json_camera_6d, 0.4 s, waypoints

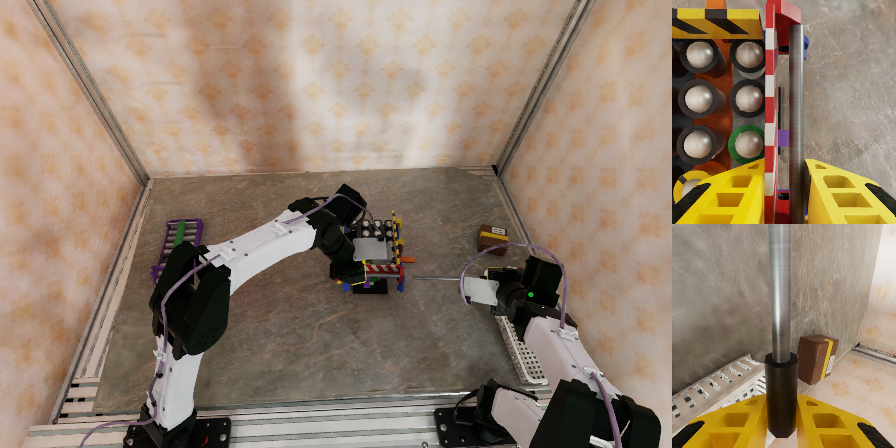R 364 131 838, 0 -17 99, 2 -99 -17, 15. L 57 108 816, 48 53 70, -1 80 -60, 20. Camera 833, 2 -62 -78
{"right": {"position": [0.364, 0.131, 0.838], "rotation": [-1.000, -0.016, -0.001, 0.016, -0.986, -0.167], "gripper": 0.015}, "left": {"position": [0.057, 0.108, 0.816], "rotation": [0.877, -0.279, -0.391, -0.012, 0.801, -0.599], "gripper": 0.020}}

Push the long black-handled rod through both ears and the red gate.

{"right": {"position": [0.356, 0.131, 0.838], "rotation": [-1.000, -0.014, -0.004, 0.015, -0.986, -0.167], "gripper": 0.000}, "left": {"position": [0.057, 0.108, 0.816], "rotation": [0.877, -0.279, -0.391, -0.012, 0.801, -0.599], "gripper": 0.000}}
